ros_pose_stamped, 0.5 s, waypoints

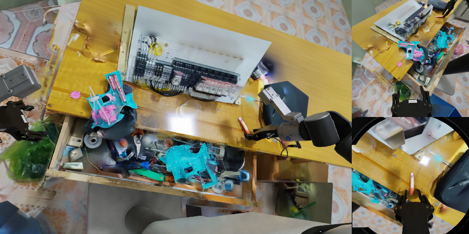R 303 -337 144, 16 6 -98, 37 -93 1, 37. L 323 337 201, 25 -45 -86, -88 -48 -1, 68. Camera 149 174 811, 29 -31 -91, -7 -95 30
right_pose: {position: {x: 0.3029, y: -0.3374, z: 0.1442}, orientation: {x: -0.978, y: -0.189, z: -0.087, w: 0.013}}
right_gripper: {position: 0.0369}
left_pose: {position: {x: 0.3235, y: 0.3365, z: 0.2011}, orientation: {x: 0.827, y: -0.494, z: 0.231, w: 0.135}}
left_gripper: {position: 0.0683}

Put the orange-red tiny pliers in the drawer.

right_pose: {position: {x: 0.3048, y: -0.3350, z: 0.1247}, orientation: {x: -0.979, y: -0.181, z: -0.087, w: 0.017}}
right_gripper: {position: 0.0368}
left_pose: {position: {x: 0.3233, y: 0.3366, z: 0.2008}, orientation: {x: 0.827, y: -0.494, z: 0.231, w: 0.135}}
left_gripper: {position: 0.0693}
